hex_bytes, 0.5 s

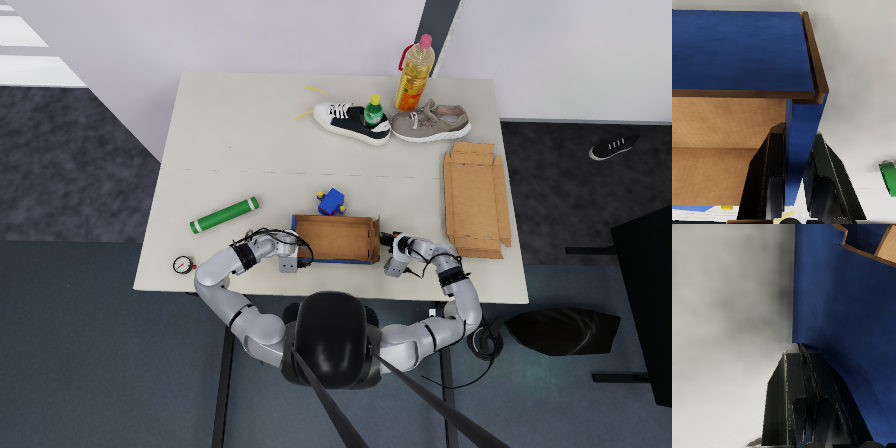R 152 951 278, -47 80 37, -85 -52 5, 0. L -113 968 284, 1 94 34, -100 0 4, 9. Camera 1000, 2 95 33, 100 -2 0

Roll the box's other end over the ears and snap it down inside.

7D290D78B8EE7F8794C737FF7F880380C7FE7FDFFF
